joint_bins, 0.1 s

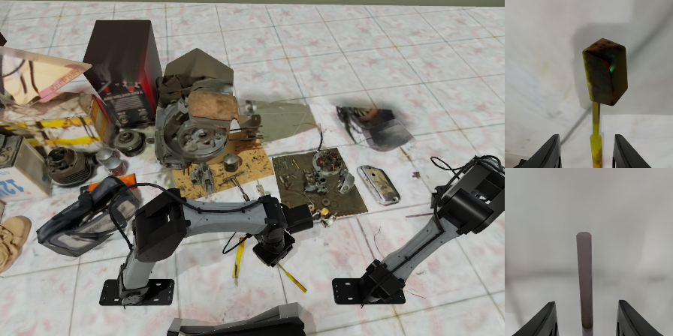R joints -50 118 85 -58 0 34, 245 -618 14, -1 2 -100, -99 -10 1, 38. L joints -74 115 87 -57 11 -116, 78 -64 48, -16 -13 -98, 66 -75 0, 33. Camera -177 18 881, 57 -2 -82, -1 -100 1

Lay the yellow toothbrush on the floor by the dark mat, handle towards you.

128 128 128 128 128 128 96 128 129 126 132 128 128 91
